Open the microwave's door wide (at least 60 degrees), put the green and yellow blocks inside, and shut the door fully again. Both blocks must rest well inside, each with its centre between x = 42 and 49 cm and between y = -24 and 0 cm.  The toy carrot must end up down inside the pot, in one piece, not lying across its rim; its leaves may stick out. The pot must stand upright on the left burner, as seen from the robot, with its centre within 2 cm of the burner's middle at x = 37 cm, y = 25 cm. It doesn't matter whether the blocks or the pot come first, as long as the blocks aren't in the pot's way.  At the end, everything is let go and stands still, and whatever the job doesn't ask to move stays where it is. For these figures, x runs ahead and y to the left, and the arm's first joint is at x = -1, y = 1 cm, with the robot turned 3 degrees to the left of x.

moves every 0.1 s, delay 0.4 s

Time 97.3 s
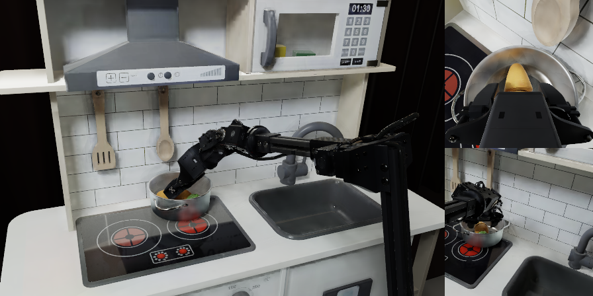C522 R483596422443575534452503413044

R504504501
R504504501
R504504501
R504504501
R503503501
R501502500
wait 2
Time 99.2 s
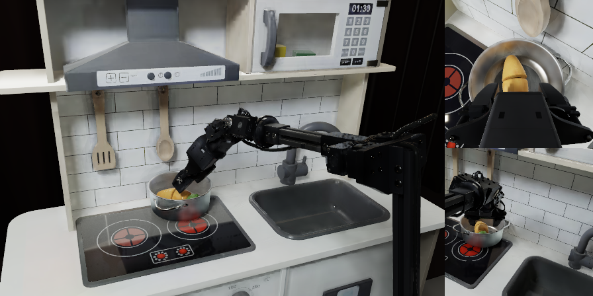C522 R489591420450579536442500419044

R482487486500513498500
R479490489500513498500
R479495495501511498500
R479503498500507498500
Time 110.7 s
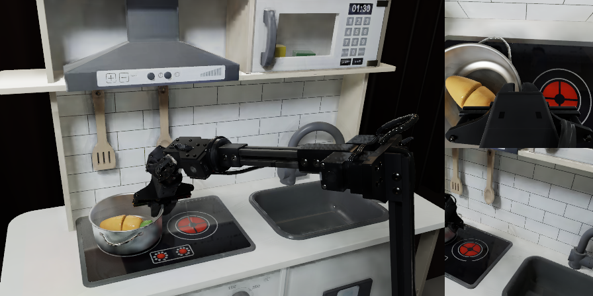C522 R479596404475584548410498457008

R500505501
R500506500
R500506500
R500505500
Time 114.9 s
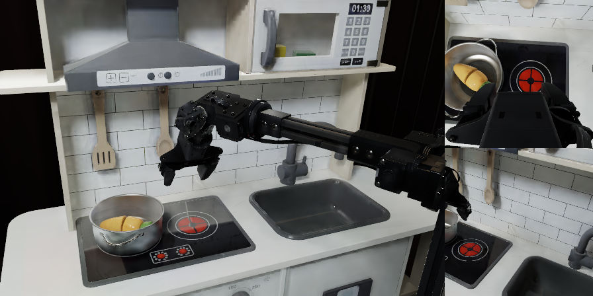C522 R491577400476584549410499456051

R503498500
R503498500
R502498499
R502497500
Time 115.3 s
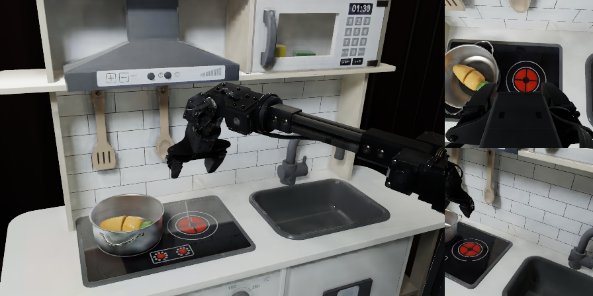C522 R493575400475583550410499457051

R503497500
R503497500
R503498500
R503498500
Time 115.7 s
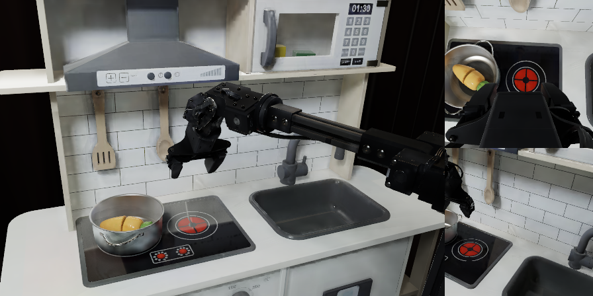C522 R493575400475583549410499457051

R503497500
R503497500
R503498500
R502498499
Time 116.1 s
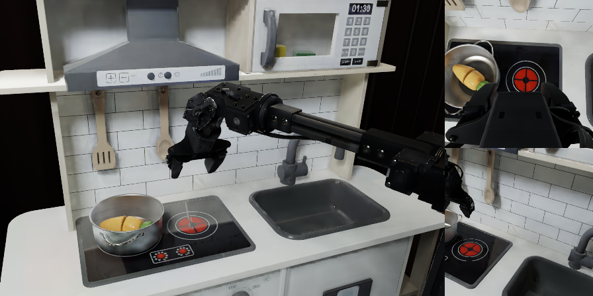C522 R493575400475583549410499457051

R503497500
R503497500
R503498500
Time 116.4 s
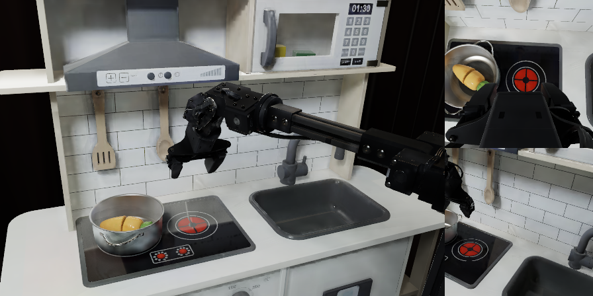C522 R493575400475583549410499457051

R503498500
R502497500
R502497500
R503498500
R503498500
R503497500
R502497500
R502498499
R503497500
R503497500
R503498500
R502497500
R503497500
R503498500
R502498499
R503497500
done
